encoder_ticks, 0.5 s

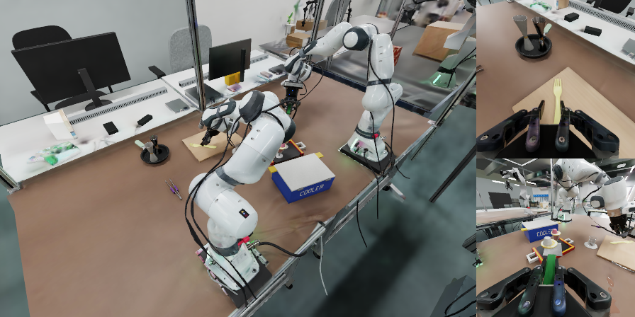R joints -5 27 6 -117 46 92 -151, 410 -306 149, -55 74 -37, 80 60 1, 20. L joints -83 52 51 -111 -15 153 -80, 597 228 66, 45 35 -82, 69 -72 7, 36. Camera -352 753 964, 55 -46 -70, -64 -77 0
1996,2357,2118,722,2575,3097,334,20,1101,2638,2632,782,1883,3790,1132,36

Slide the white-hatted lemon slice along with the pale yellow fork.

1996,2357,2118,722,2575,3097,334,0,1084,2713,2655,853,1910,3727,1096,36
